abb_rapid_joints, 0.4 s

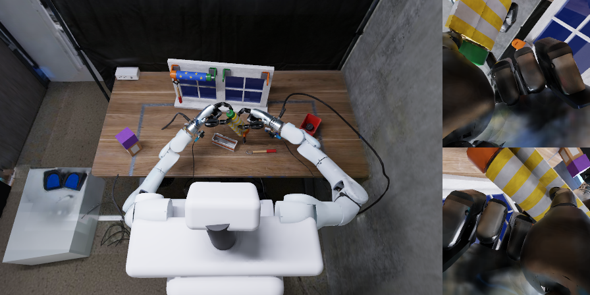R joints -39 -63 -37 -103 20 15 14, 522 -65 219, -12 87 -47, -99 -15 -2, 40, tips -25 -137 245, -24 -190 246, -5 -142 145, 20 -138 143, 37 -147 131. L joints 48 31 27 -93 -5 -28 -10, 518 -22 288, -8 -99 -8, 99 -9 12, 37, tips -44 144 231, -44 191 230, -20 155 132, 0 156 130, 15 166 116. Camera -180 -10 1308, 46 2 -89, 2 -100 -2
T_ROB_R: MoveAbsJ [-38.9,-62.6,-36.9,-102.8,19.6,14.9,14.0], vmax, fine, tool0;
T_ROB_R: g_MoveTo 40.0;
T_ROB_R: Set_thumb [-25.0,-136.5,245.3];
T_ROB_R: Set_index [-24.2,-189.5,246.1];
T_ROB_R: Set_middle [-5.0,-142.1,144.8];
T_ROB_R: Set_ring [20.4,-138.0,143.3];
T_ROB_R: Set_little [36.7,-147.4,131.1];
T_ROB_L: MoveAbsJ [48.2,31.0,26.8,-93.0,-4.8,-28.1,-9.7], vmax, fine, tool0;
T_ROB_L: g_MoveTo 36.5;
T_ROB_L: Set_thumb [-44.1,143.6,231.5];
T_ROB_L: Set_index [-44.2,190.9,229.6];
T_ROB_L: Set_middle [-19.7,154.6,132.4];
T_ROB_L: Set_ring [0.2,155.6,130.2];
T_ROB_L: Set_little [14.8,166.0,116.0];

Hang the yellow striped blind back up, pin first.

T_ROB_R: MoveAbsJ [-39.0,-62.5,-36.8,-102.6,19.6,15.3,13.9], vmax, fine, tool0;
T_ROB_R: g_MoveTo 14.9;
T_ROB_R: Set_thumb [-25.2,-135.9,245.4];
T_ROB_R: Set_index [-24.2,-189.7,246.1];
T_ROB_R: Set_ring [20.5,-137.9,143.5];
T_ROB_L: MoveAbsJ [48.0,30.9,27.0,-92.2,-4.7,-28.6,-9.7], vmax, fine, tool0;
T_ROB_L: g_MoveTo 54.1;
T_ROB_L: Set_thumb [-45.6,140.0,232.3];
T_ROB_L: Set_index [-45.4,193.9,230.2];
